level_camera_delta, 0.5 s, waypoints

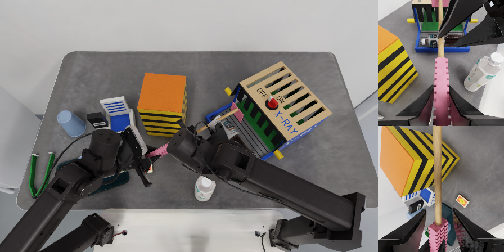R -17 613 238, -32 77 55, 40 64 -66, 38. L -95 633 211, 66 64 39, 51 0 -86, 18. Camera 893, 0 90 43, 100 0 0

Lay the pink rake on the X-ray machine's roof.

R496513512502502499499 L500500500500500500482
